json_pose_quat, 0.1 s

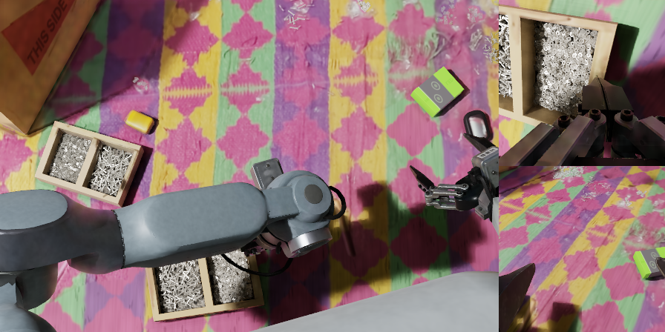R 302 -333 231, 80 21 -57, 26 -97 1, 101. L 250 -20 64, -2 21 -98, 7 -97 -21, 1. Camera 107 27 1183, 25 -7 -96, -27 -96 0
{"right": {"position": [0.302, -0.333, 0.231], "rotation": [0.056, -0.877, -0.119, -0.463], "gripper": 0.101}, "left": {"position": [0.250, -0.020, 0.064], "rotation": [0.106, -0.994, -0.036, 0.005], "gripper": 0.001}}

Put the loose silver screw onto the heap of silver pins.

{"left": {"position": [0.249, 0.012, 0.067], "rotation": [0.087, -0.996, -0.036, 0.003], "gripper": 0.000}}
